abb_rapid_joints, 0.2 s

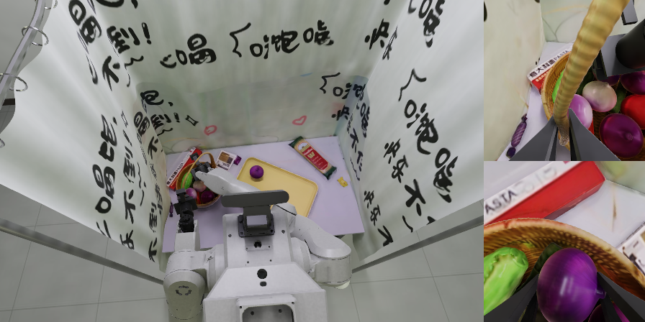R joints -35 4 60 68 -70 -48 -54, 599 235 71, 47 16 -87, 38 -92 4, 61. L joints -31 9 6 -128 18 36 -16, 429 310 151, 85 17 -50, 19 -98 0, 11. Camera -118 45 1492, 47 -3 -88, -8 -100 -2
T_ROB_R: MoveAbsJ [-34.9,4.1,59.7,68.1,-70.4,-48.4,-54.1], vmax, fine, tool0;
T_ROB_R: g_MoveTo 60.8;
T_ROB_L: MoveAbsJ [-31.3,8.7,5.6,-128.1,17.8,36.2,-15.8], vmax, fine, tool0;
T_ROB_L: g_MoveTo 11.3;

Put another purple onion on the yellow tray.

T_ROB_R: g_MoveTo 19.9;
T_ROB_L: g_MoveTo 6.1;
